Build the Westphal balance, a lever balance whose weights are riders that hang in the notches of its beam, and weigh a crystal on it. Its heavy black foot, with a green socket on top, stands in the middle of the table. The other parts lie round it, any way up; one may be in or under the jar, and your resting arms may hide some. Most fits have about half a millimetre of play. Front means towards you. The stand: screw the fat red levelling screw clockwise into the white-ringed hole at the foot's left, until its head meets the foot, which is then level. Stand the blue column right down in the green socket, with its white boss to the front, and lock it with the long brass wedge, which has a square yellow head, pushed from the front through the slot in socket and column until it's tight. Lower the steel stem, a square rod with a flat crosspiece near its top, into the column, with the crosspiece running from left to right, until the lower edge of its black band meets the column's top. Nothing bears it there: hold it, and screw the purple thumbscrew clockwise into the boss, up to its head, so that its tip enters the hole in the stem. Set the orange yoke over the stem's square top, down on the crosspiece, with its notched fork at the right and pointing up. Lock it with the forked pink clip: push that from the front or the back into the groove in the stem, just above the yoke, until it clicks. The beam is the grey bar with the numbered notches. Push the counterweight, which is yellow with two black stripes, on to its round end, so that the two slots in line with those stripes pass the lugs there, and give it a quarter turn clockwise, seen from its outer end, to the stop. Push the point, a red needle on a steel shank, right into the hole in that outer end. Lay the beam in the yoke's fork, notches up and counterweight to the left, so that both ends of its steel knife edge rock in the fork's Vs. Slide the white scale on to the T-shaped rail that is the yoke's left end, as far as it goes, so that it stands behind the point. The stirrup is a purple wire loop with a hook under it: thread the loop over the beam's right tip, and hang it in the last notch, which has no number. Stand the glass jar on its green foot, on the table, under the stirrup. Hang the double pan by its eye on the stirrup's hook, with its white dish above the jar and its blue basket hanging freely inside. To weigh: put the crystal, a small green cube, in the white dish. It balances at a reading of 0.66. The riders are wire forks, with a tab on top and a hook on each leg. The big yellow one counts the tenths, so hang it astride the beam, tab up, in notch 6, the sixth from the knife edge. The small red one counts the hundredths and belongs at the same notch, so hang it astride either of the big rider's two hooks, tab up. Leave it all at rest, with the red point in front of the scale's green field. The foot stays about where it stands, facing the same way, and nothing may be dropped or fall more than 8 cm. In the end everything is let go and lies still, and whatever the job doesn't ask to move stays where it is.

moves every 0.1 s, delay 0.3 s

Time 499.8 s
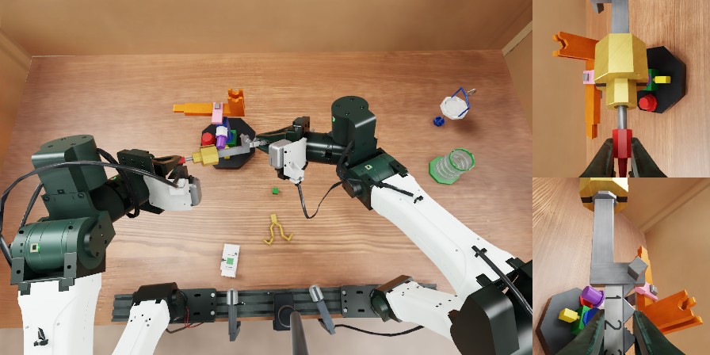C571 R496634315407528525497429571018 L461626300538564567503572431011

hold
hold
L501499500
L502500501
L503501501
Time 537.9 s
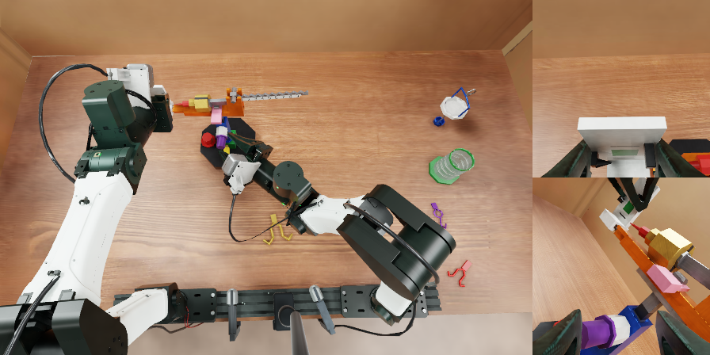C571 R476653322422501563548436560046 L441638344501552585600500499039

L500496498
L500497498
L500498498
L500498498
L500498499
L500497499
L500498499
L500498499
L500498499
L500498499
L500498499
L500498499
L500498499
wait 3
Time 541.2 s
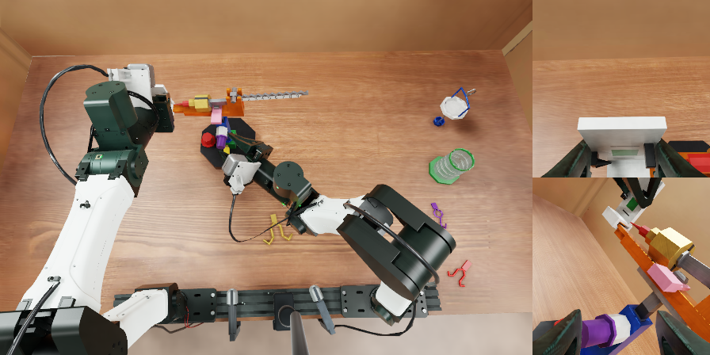C571 R476653322422501563548436560046 L442636344500551586600500500039

L506500500
L506500500
L507499500500501499490
L507499500
L506499500
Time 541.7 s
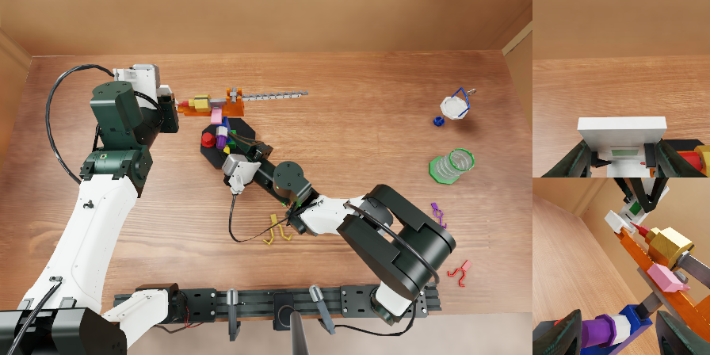C571 R476653322422501563548436560046 L444637344501552586600499499039

L507499500
L506499500
L506499500
L507499500
L508499500
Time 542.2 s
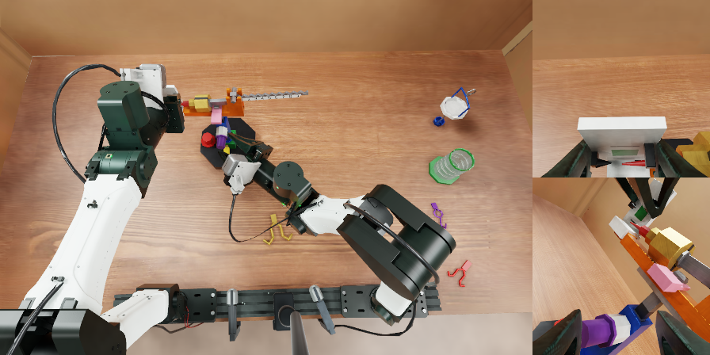C571 R476653322422501563548436560046 L448637344503552586600499498039

L507499500
L506500500
L504500500
L501500500500501499490
hold
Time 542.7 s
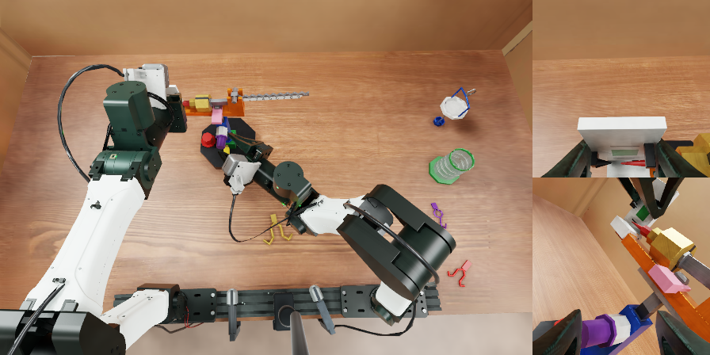C571 R476653322422501563548436560046 L448636344500551586600500500039

L502500500
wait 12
L501501500500500500514
L501501500500500500513
L501501500500500500509
L498501500
L497501500
L497501500
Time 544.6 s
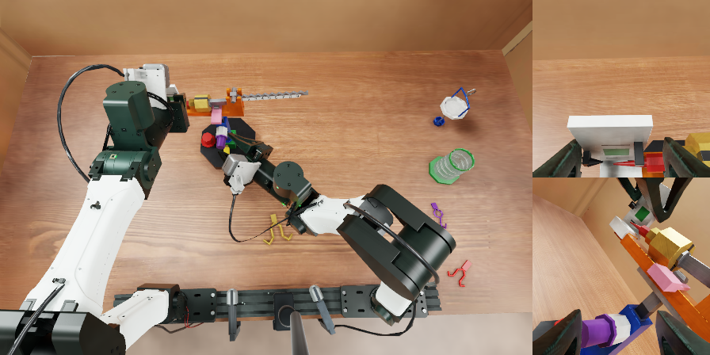C571 R476653322422501563548436560046 L449636344502551586600498499051

L497501500
L496501500
L497501500
L497501500
L497501500
L497501500
L496501500
L497501500
L497501500
L497501500
L497501500
L496501500
L497501500
L498501500
L498501500
L498501500
L498501500
L498501500
L498501500
hold
L498495492
L498486478
L497482471
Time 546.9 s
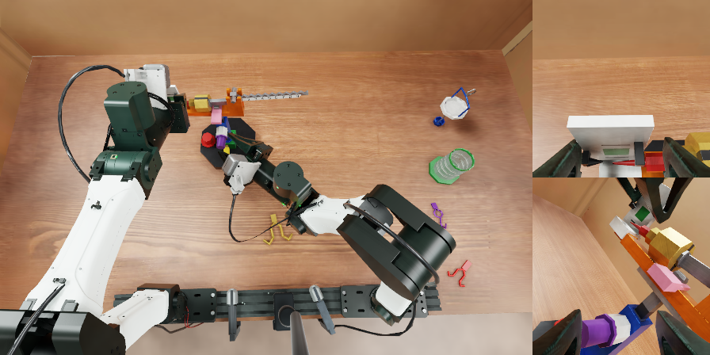C571 R476653322422501563548436560046 L449636344502551586600498499051

L498485480
L498495492
L498507498497500501500
L498509499497500501500
L499508500497500501500
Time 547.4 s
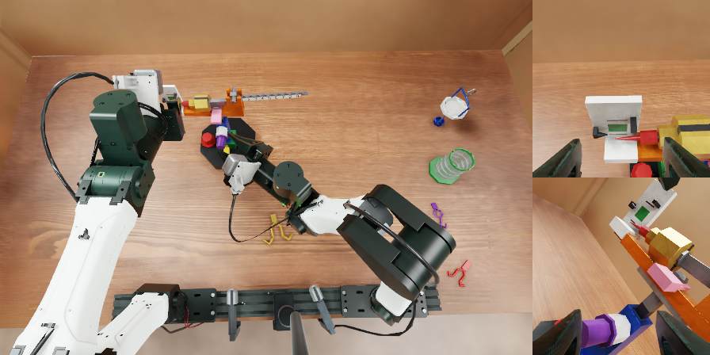C571 R476653322422501563548436560046 L449630336501548587600499499051

L498507500497500501500
L498506500
L499506500
L499506500
L499506500
L499506500
L499506500
L499505501
L499504501
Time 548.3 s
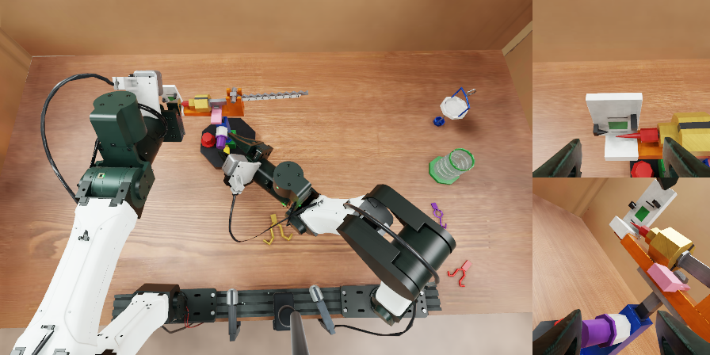C571 R476653322422501563548436560046 L449630336501549587600499499051

L499503501
L499503501
L499503501
L499503501
L499503501
L499503501
L499502501
L499502501
hold
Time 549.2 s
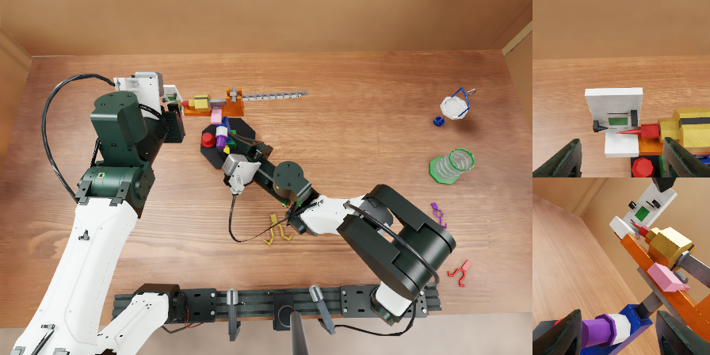C571 R476653322422501563548436560046 L449631336501550586600499499051

hold
hold
R516497499497504501540
R531494498493508501540
R553490496489513503528
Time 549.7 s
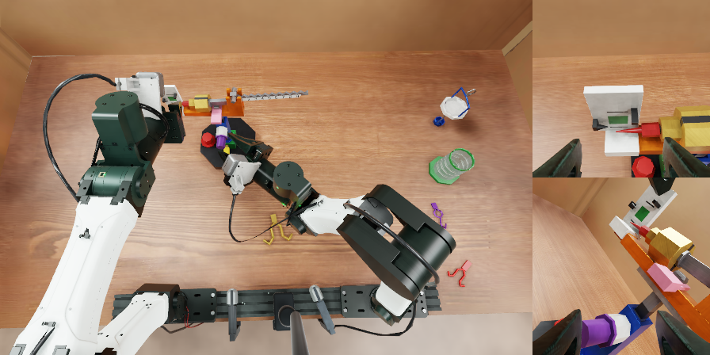C571 R476653322422501563548436560046 L449632336501551586600499499051

R567481497488518506509
R576488505486523508505
R577496510484526509500
R575506522483528510500
R573510530483529510500
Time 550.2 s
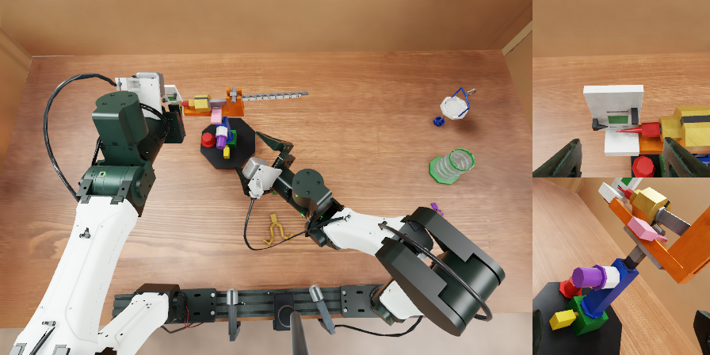C571 R492653318430512571553443562094 L449632336501551586600499499051

R572511534483531511500
R571512532484531512500
R571506529487532514500
R572502527489533515500
R573497524491533515500
